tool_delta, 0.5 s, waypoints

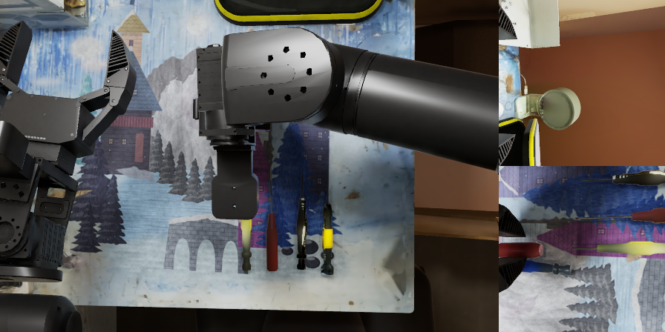R -81 826 63, 0 100 0, -100 -1 -2, 22. L -242 629 151, 12 26 96, 99 -1 -12, 94. Camera 853, -9 100 -1, 100 9 0

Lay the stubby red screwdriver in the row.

R500496504501500500501
